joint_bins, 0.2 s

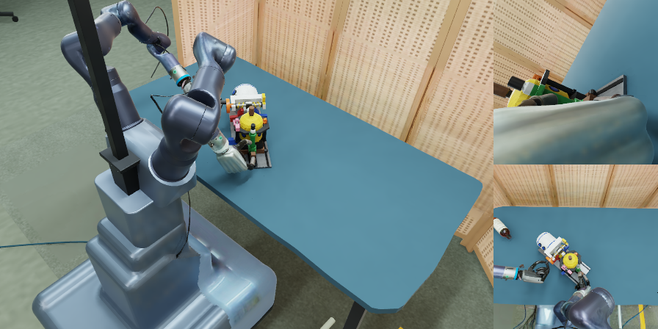R joints 123 -103 1 -89 85 53 -266, 352 -49 74, 99 -2 -13, -12 -48 -87, 47, tips -12 87 126, -27 125 149, -30 77 98, -43 78 81, -58 81 72. L joints -53 -77 1 -50 154 76 74, 396 143 162, 83 -47 -30, -55 -66 -51, 13, tips -4 93 111, 15 107 144, 17 78 90, 32 83 76, 51 85 69. Camera -399 -758 994, 52 50 -69, 70 -71 1

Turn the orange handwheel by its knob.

128 128 128 128 128 128 128 134 128 128 128 128 128 128 128 128 128 128 128 128 128 128 128 128 129 128 122 128 123 130 0 128 128 128 128 128 128 128 128 128 128 128 128 128 128 128
